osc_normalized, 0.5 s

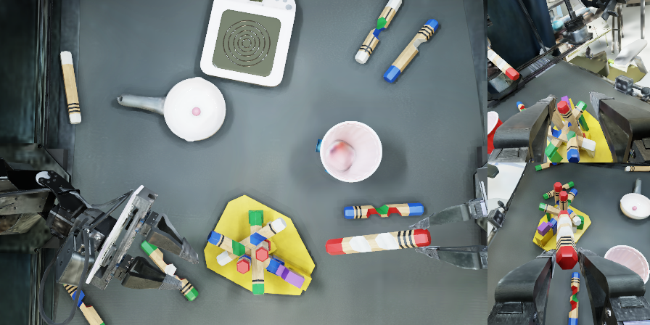R -48 -198 263, -15 84 -52, 99 17 -1, 22. L -99 114 224, -52 -85 -11, -80 52 -30, 35. Camera 7 -5 863, 7 6 -100, 0 -100 -6

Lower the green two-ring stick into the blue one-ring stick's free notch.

[-0.004, 0.001, 0.004, 0.000, 0.000, 0.000, 1.00, -0.023, 0.197, -0.266, 0.302, -0.080, -0.139, -0.16]
